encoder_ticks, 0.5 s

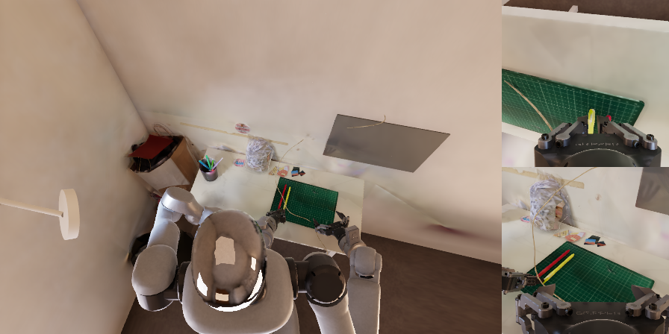R joints -121 74 72 134 20 -32 -38, 297 -347 163, 79 21 -58, 25 -97 -1, 102. L joints 9 -82 85 -99 77 23 63, 380 -191 18, 60 -42 -68, 32 91 -28, 13. Camera -121 -45 1330, 50 0 -87, -4 -100 -2
675,2885,2862,3574,2272,1689,1611,102,2154,1119,3013,921,2928,2313,2762,13

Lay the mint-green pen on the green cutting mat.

675,2885,2862,3574,2272,1689,1611,102,2071,1230,2996,786,2952,2151,2729,16
